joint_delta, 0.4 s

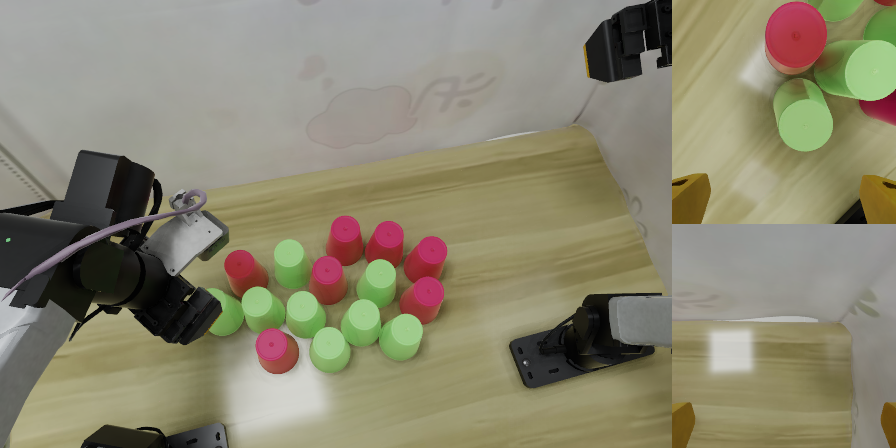R joints -13 77 97 -83 -5 -10, 274 -361 304, 47 -2 -88, -4 -100 0, 94. L joints -24 68 59 -72 7 29, 186 207 149, 11 -17 -98, -80 -60 1, 75. Camera -5 61 713, 37 -10 -92, -25 -97 0

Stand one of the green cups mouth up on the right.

L464501451546499530499
